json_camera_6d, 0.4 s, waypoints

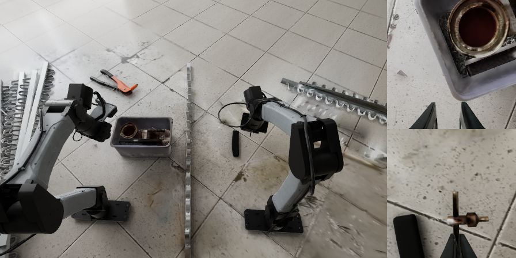R 250 -2 920, 13 27 95, 96 21 -19, 4. L -323 19 782, 6 27 96, 93 34 -15, 22. Camera 828, 1 -56 -83
{"right": {"position": [0.250, -0.002, 0.920], "rotation": [0.255, -0.939, 0.233, 0.958, 0.213, -0.190], "gripper": 0.004}, "left": {"position": [-0.323, 0.019, 0.782], "rotation": [0.368, -0.901, 0.232, 0.928, 0.340, -0.150], "gripper": 0.022}}

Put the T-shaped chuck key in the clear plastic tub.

{"right": {"position": [0.114, -0.022, 0.871], "rotation": [-0.419, -0.895, 0.156, 0.903, -0.391, 0.180], "gripper": 0.000}, "left": {"position": [-0.372, 0.011, 0.785], "rotation": [0.003, -0.987, 0.161, 1.000, 0.005, 0.012], "gripper": 0.021}}
